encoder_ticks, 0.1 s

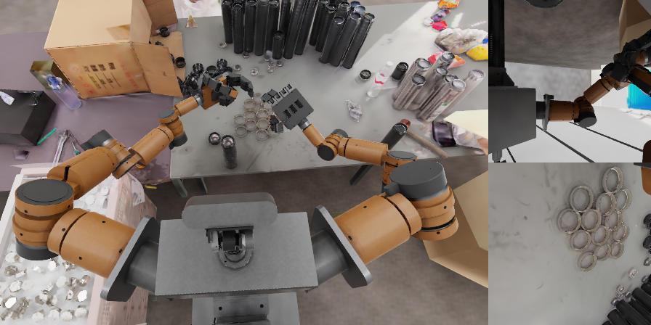R joints 133 -63 23 62 -105 -51 -39, 585 -168 254, 47 24 -85, -87 -2 -49, 52, tips -91 -71 151, -117 -139 147, -80 -144 150, -37 -90 43, -19 -109 35. L joints -140 -84 -60 34 -145 -22 -151, 581 -36 368, -70 -69 18, 44 -62 -65, 79, tips -95 69 154, -123 149 152, -99 169 151, -37 91 43, -18 109 35. Camera -181 -25 1251, 45 -1 -89, -5 -100 -2
3563,1327,2313,2752,857,1472,1609,52,-91,-71,151,-117,-139,147,-80,-144,150,-37,-90,43,-19,-109,35,452,1091,1365,2430,399,1795,325,79,-95,69,154,-123,149,152,-99,169,151,-37,91,43,-18,109,35

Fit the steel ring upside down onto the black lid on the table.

3571,1274,2331,2703,807,1394,1635,50,-91,-70,152,-117,-139,146,-80,-144,150,-37,-90,43,-19,-109,35,452,1091,1365,2430,399,1795,325,78,-95,69,154,-123,149,152,-99,169,151,-37,91,42,-19,109,35
